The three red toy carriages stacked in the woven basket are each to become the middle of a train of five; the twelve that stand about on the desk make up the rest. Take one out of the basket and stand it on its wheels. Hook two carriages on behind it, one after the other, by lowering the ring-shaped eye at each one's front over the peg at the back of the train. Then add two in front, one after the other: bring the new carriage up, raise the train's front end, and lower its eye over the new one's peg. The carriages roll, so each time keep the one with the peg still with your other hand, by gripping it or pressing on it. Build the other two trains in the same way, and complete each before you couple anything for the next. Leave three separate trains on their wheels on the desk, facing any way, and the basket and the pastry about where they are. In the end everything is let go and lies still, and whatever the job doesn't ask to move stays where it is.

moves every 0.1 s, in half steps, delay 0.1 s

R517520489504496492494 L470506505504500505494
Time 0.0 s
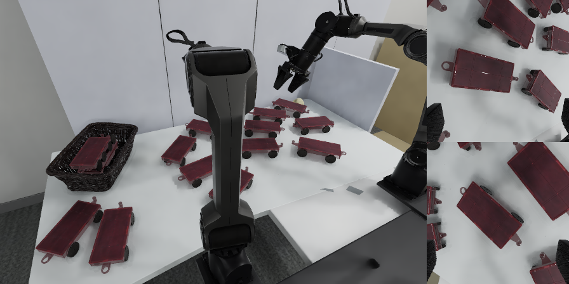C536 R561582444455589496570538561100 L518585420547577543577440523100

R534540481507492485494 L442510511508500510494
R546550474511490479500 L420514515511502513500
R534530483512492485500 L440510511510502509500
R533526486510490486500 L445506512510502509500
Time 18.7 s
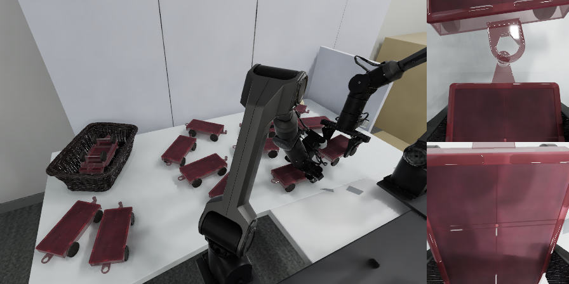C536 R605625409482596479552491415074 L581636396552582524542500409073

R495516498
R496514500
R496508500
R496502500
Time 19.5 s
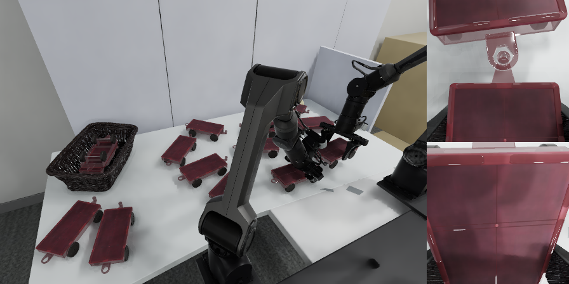C536 R605627409482596478551490414074 L581636396552582524542500409073

hold
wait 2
R505504502
R510508505
R512510504
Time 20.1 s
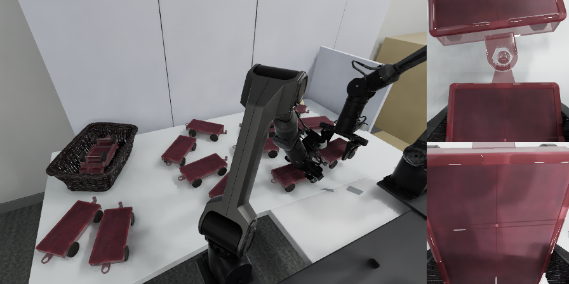C536 R605628409481596478551490414074 L581636396552582524542500409073

R511510502
R509512501
R504516500
R502512499
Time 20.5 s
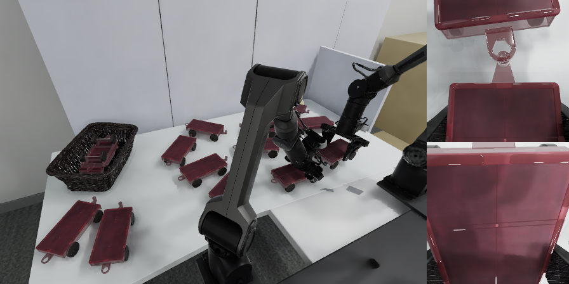C536 R606629410481596478551490414074 L581637396552582524542500409073

R501508497
R501504497
R501502497
hold
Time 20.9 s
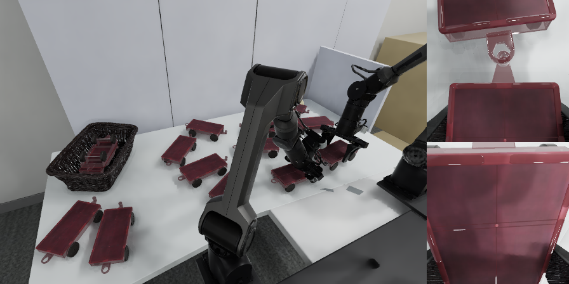C536 R606631410481596478551491414074 L581637396552582524542500409073

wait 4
R502500499
hold
R501504497
R502506499
R502506499
R500506500
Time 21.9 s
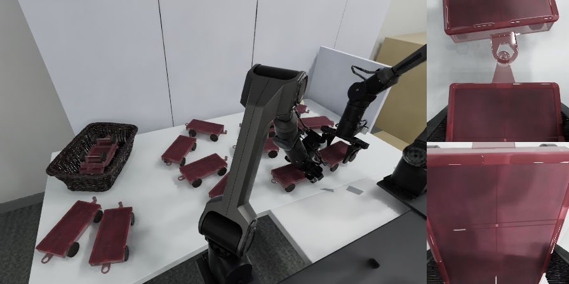C536 R607631410481596478551490414074 L581637396552582524542500409073

R500506500
R500506500
R500506500
R500506500
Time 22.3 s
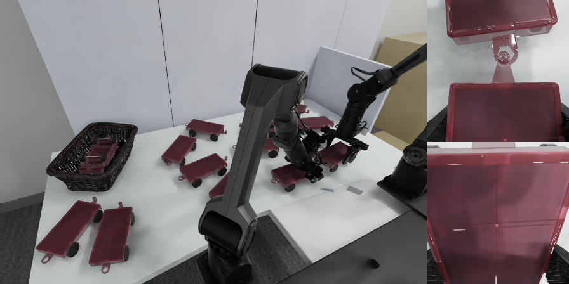C536 R607632409481596478551490414074 L581637396552582524542500409073

R500508500
R500508500
R500508500
R500508500
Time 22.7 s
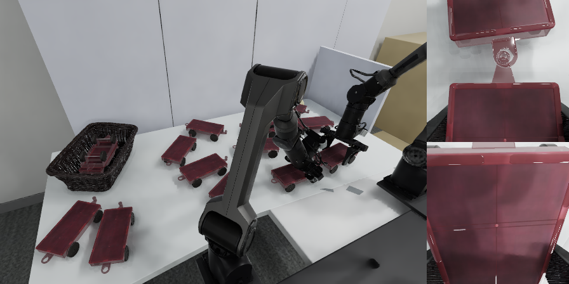C536 R607633409481596478551490414074 L581637396552582524542500409073

R500510500
R500512500
R500508500
R501504502
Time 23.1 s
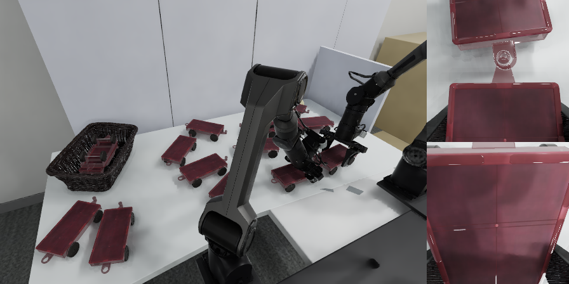C536 R607635409481596478551490414074 L581637396552582524542500409073

hold
hold
R501498502500500500522
R501496502500500500522
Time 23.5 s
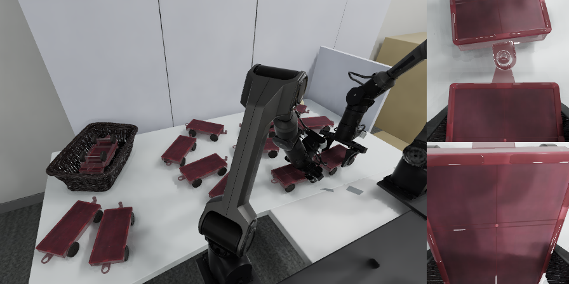C536 R607635409481596478551490414077 L581637396552582524542500409073

R498468505500498500513
R496438508503496501500
R495414510503494501500
R499434509
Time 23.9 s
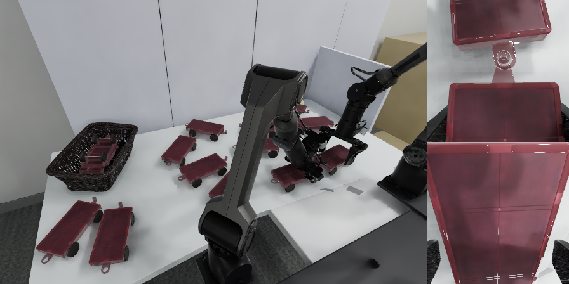C536 R606630410480596478552491415093 L581637396552582524542500409073

R499458515504482500500
R500478523507468502500
R500484534512456504500
R499490539512450504500
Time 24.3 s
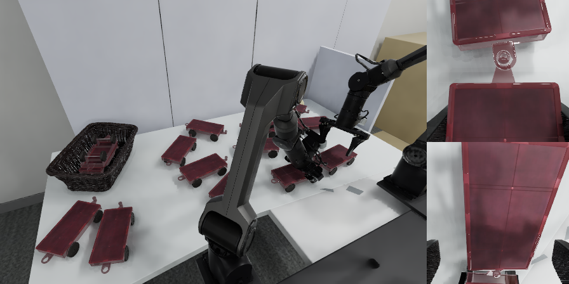C536 R605624413481596479560495420093 L581637396552582524542500409073

R501494538511448502500
R503494537511448502500
R503494537511450502500
R503494537511450500500
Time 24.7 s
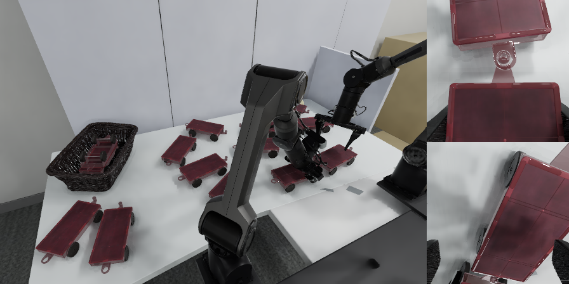C536 R605623419484597481580501440093 L581637396552582524542500409073

R504494539511450500500
R506494538511448500500
R506494538511448500500 L500498500500500500521
R506494538511448500500 L500494500500500500521
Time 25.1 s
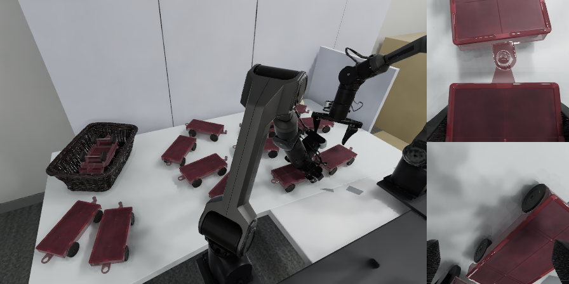C536 R605623425488598483593506464093 L581637396552582524542500409077

R510494533510448498500 L500474500500500500513
R516494526508450499500 L501454502
R517494528508450499500 L503438503501502497500
R513494534509448497500 L509430507
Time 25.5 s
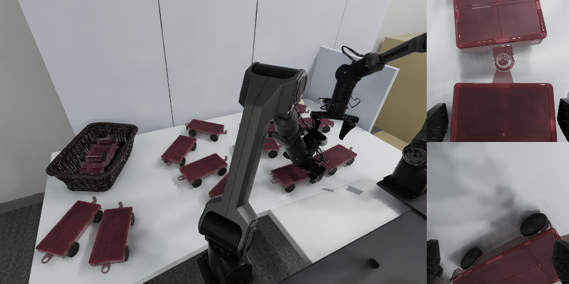C536 R606623430491598485599508491093 L581633396552582524542500409093

R508492538509448497500 L526442518502500495500
R506492540509448497500 L540456528
R506492538509448497500 L554472531502500495500
R508492540509448497500 L561484531500500494500
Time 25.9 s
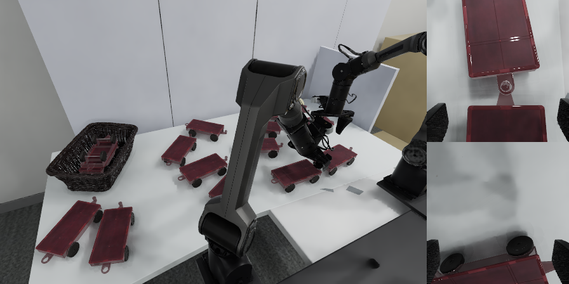C536 R607622435495599488598507519093 L585624399554580525542500409093

R508492540509450495500 L560494529500498494500
R509492541508450493500 L560496529
R509492541508450493500 L561496531500498496500
R507492542508448493500 L561494533500496496500
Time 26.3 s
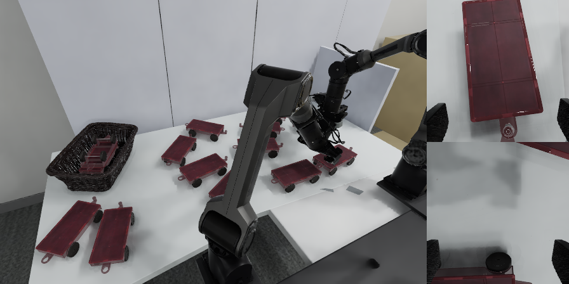C536 R608622441500600492589504546093 L595622404557578525542498409093

R507492542506448493500 L561494533502496495500
R507492542505448492500 L561494533503494497500
R510490543507450491500 L561494533503494497500
R510490543507450489500 L561492533505492496500
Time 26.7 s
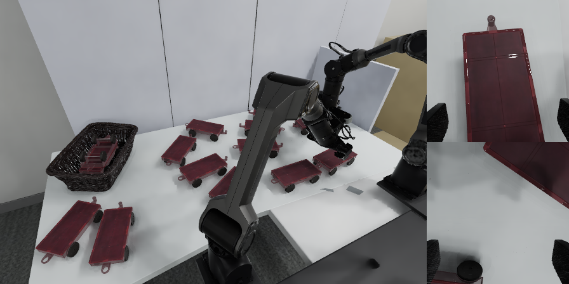C536 R609622447505600495572500569093 L605622409558577526544497410093

R510490543507450489500 L559492532505492496500
R510490543505450490500 L558492530505492496500
R508490544504450488500 L553492529505490496500
R508490544504450488500 L548492527505490496500
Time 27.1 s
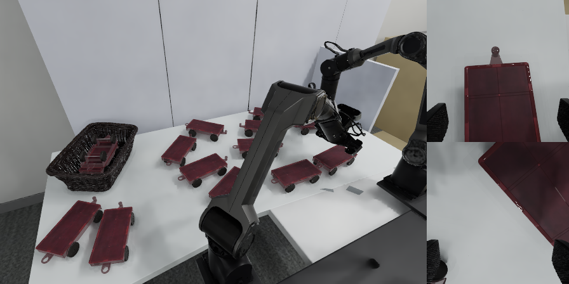C536 R610622454510600500551495586093 L614621414559575530548498412093

R510490543505450485500 L541492523505492496500
R510490543505450485500 L537492520507492495500
R510488545503450484500 L530492519505494496500
R510488543503452484500 L527492516505494496500
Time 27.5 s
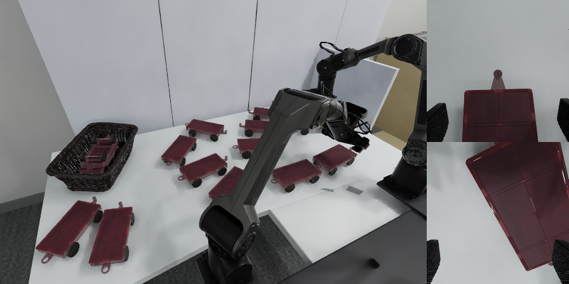C536 R611622460516599505525491596093 L620621417558574533551498414093

R507488531502466489500 L520490514506496498500
R505490526503472490500 L512492508
R505490524503476490500 L508492505
R505490526503476490500 L508494504
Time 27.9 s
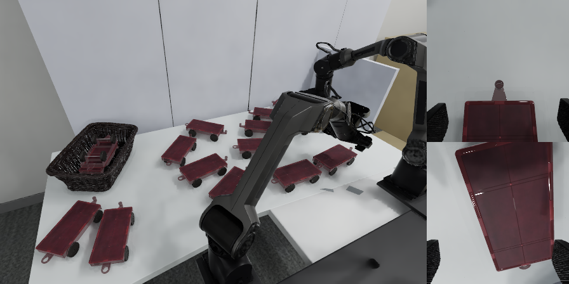C536 R612622465519598509505490599093 L622621418558574535553499415093

R505488524503478490500 L508492504
R502488523501478491500 L508492504
R502488523501478491500 L506494504
R503488520501480491500 L504496505
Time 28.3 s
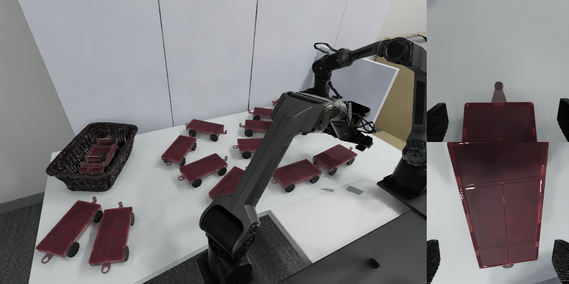C536 R612622468522597511493490599093 L623621419558573536553499415093

R503490514502486493500 L503498503
R502490510502492495500 L501498504
R500490506
R500490506
